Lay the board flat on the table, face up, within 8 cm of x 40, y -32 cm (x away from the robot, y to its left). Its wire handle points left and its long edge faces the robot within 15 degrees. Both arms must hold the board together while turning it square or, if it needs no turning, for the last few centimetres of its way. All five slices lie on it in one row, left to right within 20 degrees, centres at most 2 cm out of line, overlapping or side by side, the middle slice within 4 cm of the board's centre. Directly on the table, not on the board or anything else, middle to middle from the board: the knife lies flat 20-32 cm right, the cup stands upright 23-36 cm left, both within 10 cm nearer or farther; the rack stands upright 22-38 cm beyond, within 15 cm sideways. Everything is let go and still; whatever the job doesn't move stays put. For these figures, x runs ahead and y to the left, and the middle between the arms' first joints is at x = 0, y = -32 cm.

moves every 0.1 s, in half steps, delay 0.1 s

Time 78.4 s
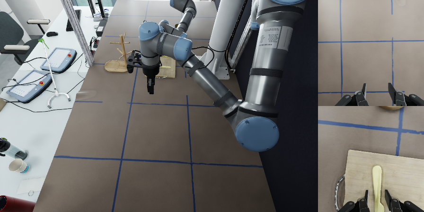C555 R498748522500600500494500600042 L493672395500600500505500600055

R500512503
R500510503
R500510503
R500508503
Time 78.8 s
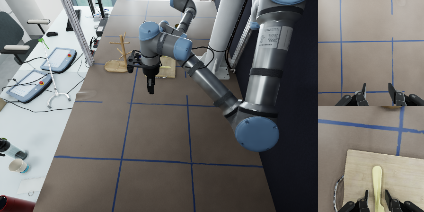C555 R498749522500600500494500600042 L493672395500600500505500600055

R500506503
R500504503
R500502503
hold
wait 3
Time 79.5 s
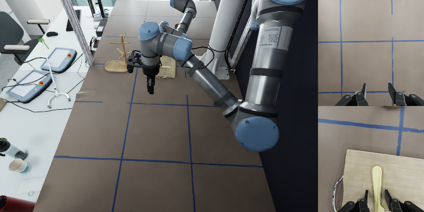C555 R498749522500600500494500600042 L493672395500600500505500600055

hold
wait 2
R500498500500500500460
R500498500500500500460
R500498500500500500460
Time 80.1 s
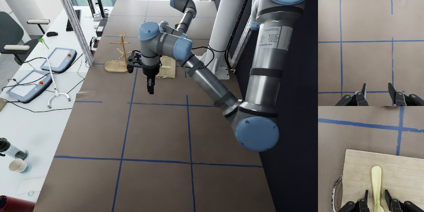C555 R498749522500600500494500600042 L493672395500600500505500600055

hold
R500466500500500500469
R500434500500500500483
R500404500500500500483
